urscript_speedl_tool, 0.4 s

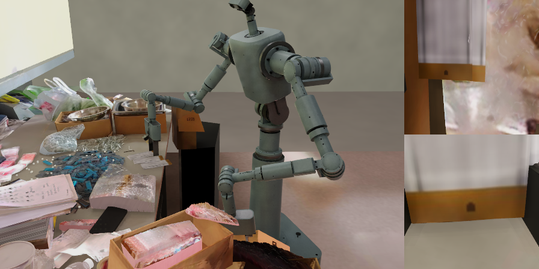R -265 809 1945, 0 100 0, -44 1 90, 57. L 133 897 1215, 18 96 22, 97 -14 -17, 72. Base. Head -6 55. Camera 821, 0 34 94, 100 0 0

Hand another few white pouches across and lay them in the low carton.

speedl(in_tool([-0.003, 0.000, -0.018, 0.00, -0.02, 0.00]), a=5) # right
rq_move(126) # right
speedl(in_tool([0.146, -0.056, -0.163, -0.02, -0.01, -0.02]), a=5) # left
rq_move(48) # left
set_base([0.000, 0.000, 0.006])
set_head([0.00, 0.00])
